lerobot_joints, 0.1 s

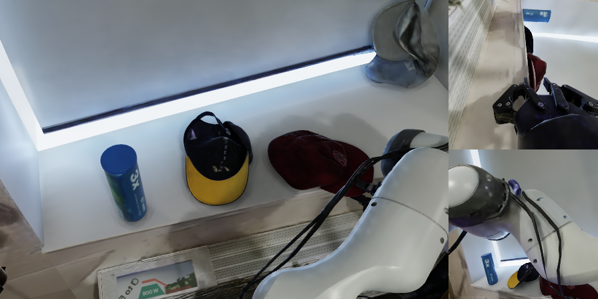R joints -47 68 -19 -94 84 65 -75, 433 -287 10, 66 75 7, -5 -5 100, 45. Camera -148 188 970, 63 -13 -77, -20 -98 1
{"j1.pos": -47.2, "j2.pos": 68.3, "j3.pos": -19.1, "j4.pos": -94.4, "j5.pos": 84.4, "j6.pos": 65.2, "j7.pos": -74.9, "grip.pos": 53}

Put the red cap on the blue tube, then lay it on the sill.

{"j1.pos": -47.3, "j2.pos": 69.2, "j3.pos": -18.7, "j4.pos": -93.9, "j5.pos": 84.6, "j6.pos": 65.0, "j7.pos": -75.3, "grip.pos": 6}
